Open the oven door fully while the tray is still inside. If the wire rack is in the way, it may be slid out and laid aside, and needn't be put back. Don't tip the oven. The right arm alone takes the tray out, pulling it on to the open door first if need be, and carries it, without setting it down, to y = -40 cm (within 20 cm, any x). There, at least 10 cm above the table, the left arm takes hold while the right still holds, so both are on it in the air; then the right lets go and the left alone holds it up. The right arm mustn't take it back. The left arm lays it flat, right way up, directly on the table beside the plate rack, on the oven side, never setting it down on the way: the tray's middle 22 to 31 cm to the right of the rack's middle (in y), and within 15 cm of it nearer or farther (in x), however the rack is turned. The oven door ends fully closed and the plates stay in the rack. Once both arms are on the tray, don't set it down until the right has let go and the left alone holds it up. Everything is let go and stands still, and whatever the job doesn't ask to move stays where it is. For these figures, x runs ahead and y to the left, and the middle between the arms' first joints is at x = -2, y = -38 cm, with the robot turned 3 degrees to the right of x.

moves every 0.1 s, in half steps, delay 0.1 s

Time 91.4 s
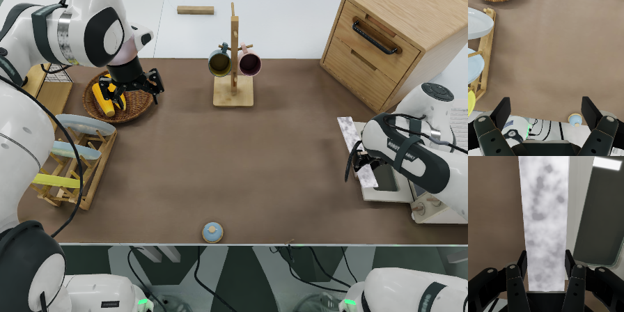C562 R600715354491600497599509513052e599601245 L441668377502600493598499521088e417603264

R415470508507482495490 L595520507506462500500
R415468508505482497490 L597520506506462500500
R414468509504482496490 L598520507504462498500
R416470510504482496490 L595518507503462500500
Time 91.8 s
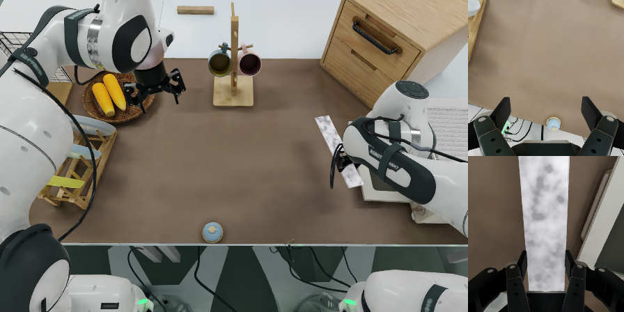C562 R586712353493600497596508527052e598602243 L455670377501600496592500538088e419604266

R414470512505482497490 L597518509503462500500
R411472512505480497490 L600514511503462500500
R413472513505482497490 L597512514504464501500
R412474515504480496490 L596512516504464501500
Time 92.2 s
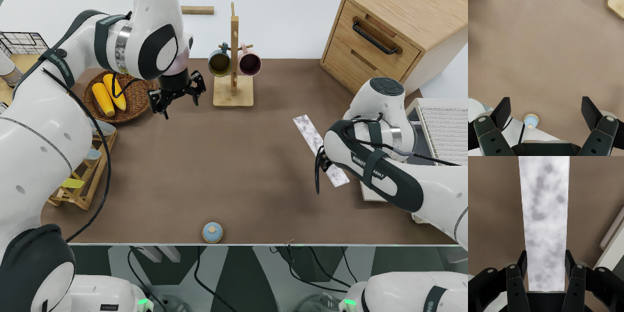C562 R573708352495600498592506539052e598602242 L469672376502600496584501554088e420604268

R410474516503480497490 L593512519506466503500
R409478518503482497490 L589512520506466503500
R409478521503480497490 L578516521506472503500
R406480521503480497490 L569520522504476504500
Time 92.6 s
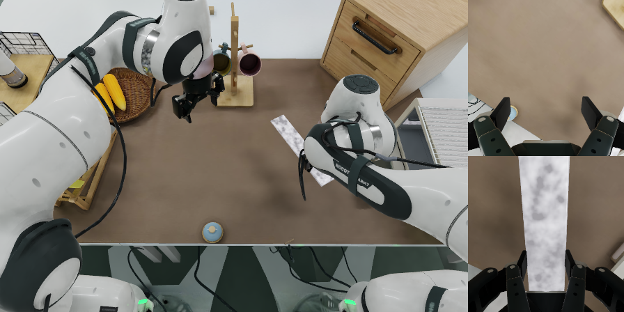C562 R561705351496600499587504550052e598602243 L481674376501600498576501565088e422605272

R408480522503480497490 L561524522504480504500
R409480524503480497490 L552526523504486501500
R408480525501478496490 L548530521504490501500
R412480526503478494490 L542530519504492501500
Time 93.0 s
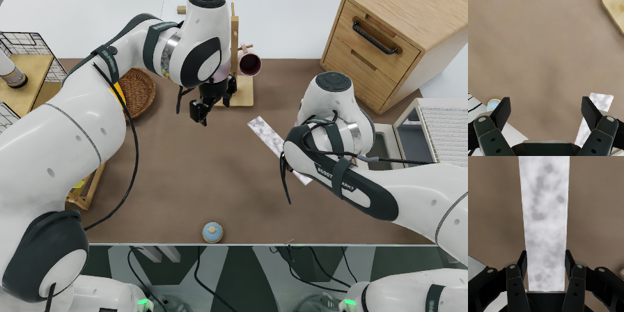C562 R544701350497600498579504562052e597601247 L490678376501600498569501572088e424606277

R417480527503478494490 L535530518504494501500
R425482530503480494490 L532526518504494501500
R438484530504484496490 L528524517504496501500
R448488531504488496490 L524520516
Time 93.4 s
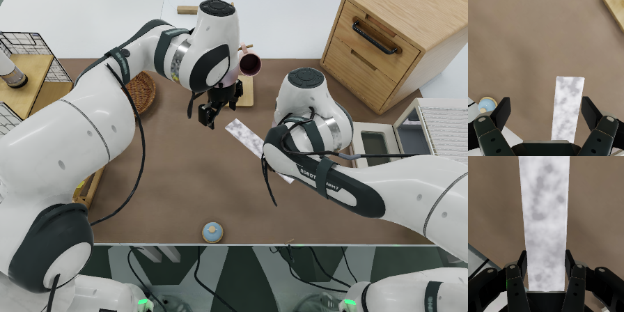C562 R532699350498600498571503571052e595601252 L494682377500600498568501573088e425607280

R459490531504490496490 L521516516
R472492531504494496490 L516512515
R485494529504496496490 L516512515
R495496530504500496490 L516514515
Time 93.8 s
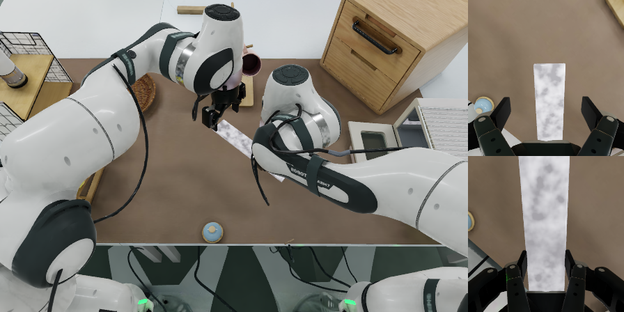C562 R526698350498600498567503574052e594601255 L496684377500600498568502573088e425607281

R499498528505500494490 L519516514
R502498528507502495490 L521518513
R501498525505502497490 L521520513
R501498525505502497490 L521520513
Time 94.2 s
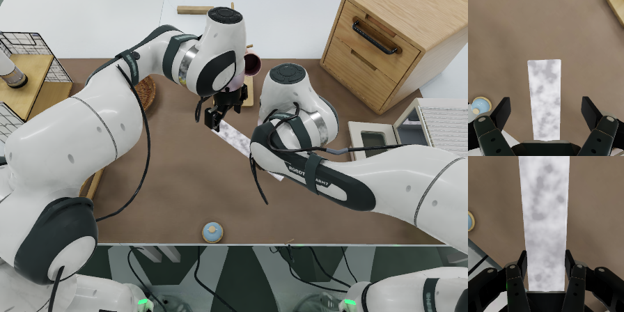C562 R526698351498600497567503574052e594601256 L497686377500600498568502573088e426608282

R501498525505502497490 L516516512
R501498525505502497490 L512510513
R501498525505502497490 L508506512
R501498525505502497490 L508504512
